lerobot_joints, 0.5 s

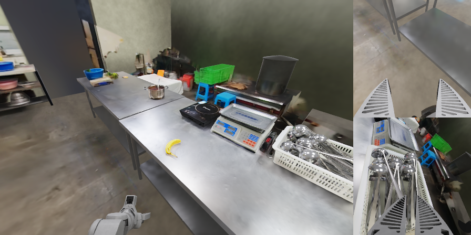R joints -75 -68 47 -61 6 4 58, 483 -776 231, 78 -6 -63, 40 -72 56, 21. L joints 67 0 0 -102 0 54 1, 447 231 -197, 52 1 -85, 0 -100 -1, 119. Base. Head 0 30. Camera 45 24 646, 86 -1 -50, -1 -100 0
{"right_j1.pos": -74.6, "right_j2.pos": -67.7, "right_j3.pos": 46.6, "right_j4.pos": -61.2, "right_j5.pos": 5.9, "right_j6.pos": 3.6, "right_j7.pos": 58.4, "right_grip.pos": 18, "left_j1.pos": 67.2, "left_j2.pos": -0.1, "left_j3.pos": 0.3, "left_j4.pos": -102.1, "left_j5.pos": 0.4, "left_j6.pos": 53.6, "left_j7.pos": 0.6, "left_grip.pos": 99, "forward.pos": 0.0, "left.pos": 0.0, "turn_left.pos": 0.0, "pan.pos": 0.0, "tilt.pos": 30.0}

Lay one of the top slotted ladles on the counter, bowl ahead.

{"right_j1.pos": -74.6, "right_j2.pos": -67.7, "right_j3.pos": 46.7, "right_j4.pos": -61.2, "right_j5.pos": 5.9, "right_j6.pos": 3.7, "right_j7.pos": 58.4, "right_grip.pos": 18, "left_j1.pos": 67.2, "left_j2.pos": -0.1, "left_j3.pos": 0.3, "left_j4.pos": -102.1, "left_j5.pos": 0.4, "left_j6.pos": 53.6, "left_j7.pos": 0.6, "left_grip.pos": 99, "forward.pos": 14.9, "left.pos": -3.4, "turn_left.pos": 1.2, "pan.pos": 0.0, "tilt.pos": 30.0}
